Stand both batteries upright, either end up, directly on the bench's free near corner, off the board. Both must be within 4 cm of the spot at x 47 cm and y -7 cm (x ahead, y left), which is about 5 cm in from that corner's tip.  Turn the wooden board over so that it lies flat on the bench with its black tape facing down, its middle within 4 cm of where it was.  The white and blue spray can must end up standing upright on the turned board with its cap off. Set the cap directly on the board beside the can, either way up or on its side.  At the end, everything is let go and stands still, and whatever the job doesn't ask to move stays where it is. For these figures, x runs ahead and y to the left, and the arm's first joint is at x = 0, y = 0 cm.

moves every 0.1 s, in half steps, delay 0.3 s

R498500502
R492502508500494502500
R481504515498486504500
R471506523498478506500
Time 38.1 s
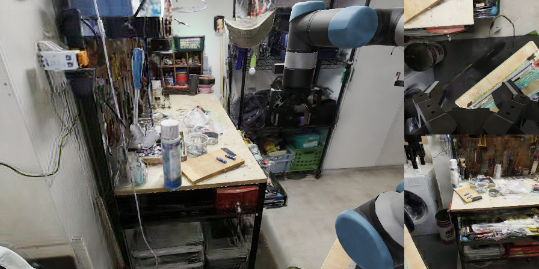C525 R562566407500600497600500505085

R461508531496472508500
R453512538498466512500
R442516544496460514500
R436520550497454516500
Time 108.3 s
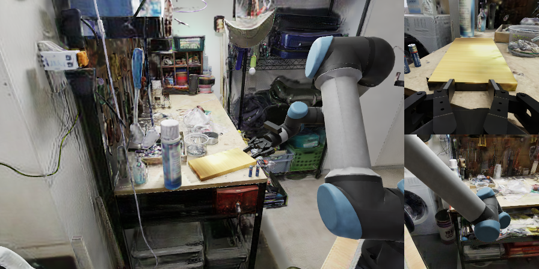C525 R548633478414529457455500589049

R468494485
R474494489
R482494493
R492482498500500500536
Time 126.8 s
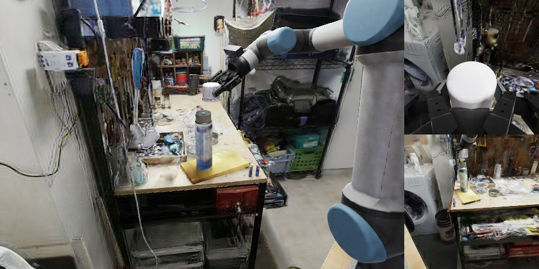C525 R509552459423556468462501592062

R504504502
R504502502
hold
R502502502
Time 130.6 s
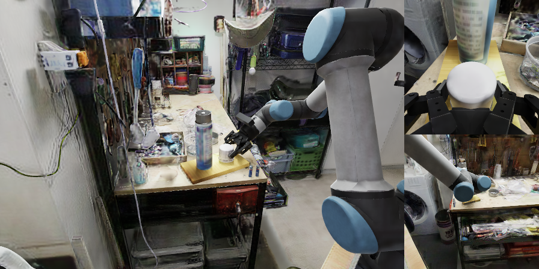C525 R522624465425556464457500590062

R500506500
hold
hold
hold
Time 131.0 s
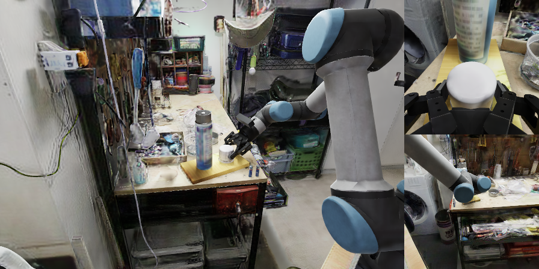C525 R522625465425556464457500590062

hold
R500500500500500500523
R500500500500500500523
R500500500500500500523
R500500500500500500516
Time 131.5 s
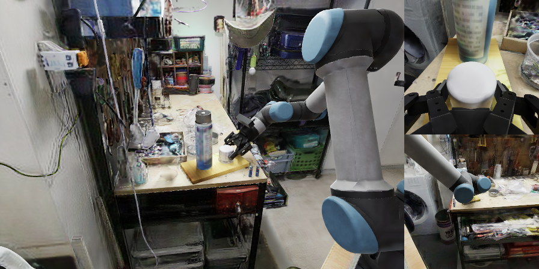C525 R522625465425556464457500590062

hold
hold
hold
hold
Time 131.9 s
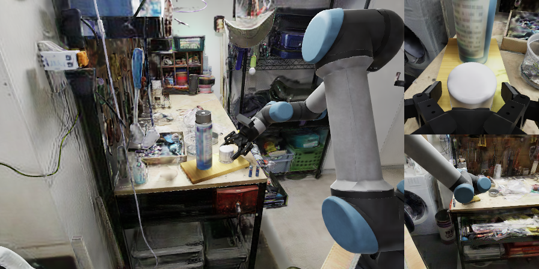C525 R522625465425556464457500590085

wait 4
R508488504
R516474507
R533448515
R543430521
R551416528
R551414528
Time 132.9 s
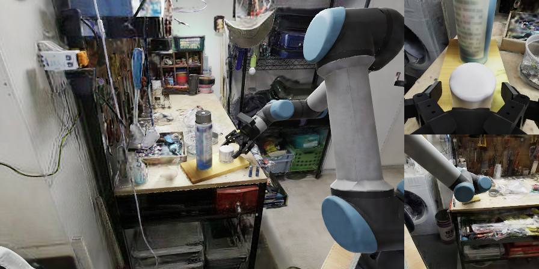C525 R524622465425555464457501590085

R551414528
R551414528
R533444519
R514472508
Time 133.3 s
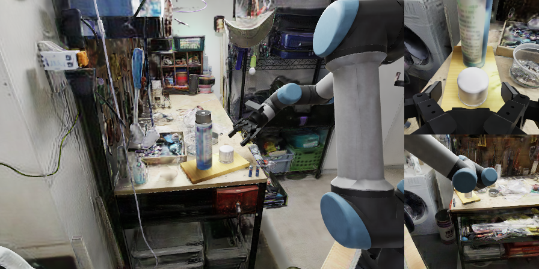C525 R533608470425555464457501590085

R500494502
R500494502
R500494502
R500494500
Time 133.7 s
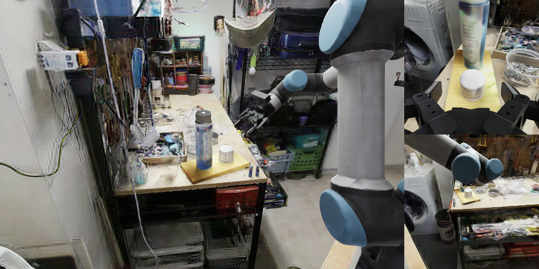C525 R538601472425556464457501591085

R500494500
R500496500
hold
hold
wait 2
